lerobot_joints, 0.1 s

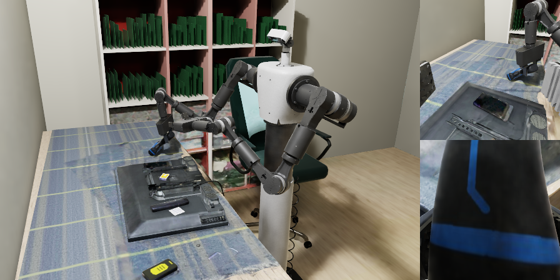R joints -63 76 108 -95 -5 135 17, 487 -506 118, -19 -6 -98, -66 -73 17, 55. L joints -117 -90 142 -110 -33 44 6, 545 -54 363, 35 -93 -15, -94 -35 1, 80. Camera 980 1619 903, -32 -88 -34, -94 34 0
{"right_j1.pos": -62.6, "right_j2.pos": 75.5, "right_j3.pos": 107.6, "right_j4.pos": -95.3, "right_j5.pos": -4.5, "right_j6.pos": 134.7, "right_j7.pos": 17.1, "right_grip.pos": 68, "left_j1.pos": -117.0, "left_j2.pos": -90.0, "left_j3.pos": 142.2, "left_j4.pos": -110.2, "left_j5.pos": -33.4, "left_j6.pos": 43.7, "left_j7.pos": 6.1, "left_grip.pos": 100}

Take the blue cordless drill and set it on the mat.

{"right_j1.pos": -64.8, "right_j2.pos": 76.2, "right_j3.pos": 108.5, "right_j4.pos": -97.4, "right_j5.pos": -3.9, "right_j6.pos": 134.4, "right_j7.pos": 17.6, "right_grip.pos": 17, "left_j1.pos": -117.0, "left_j2.pos": -90.0, "left_j3.pos": 142.2, "left_j4.pos": -110.2, "left_j5.pos": -33.4, "left_j6.pos": 43.7, "left_j7.pos": 6.1, "left_grip.pos": 100}
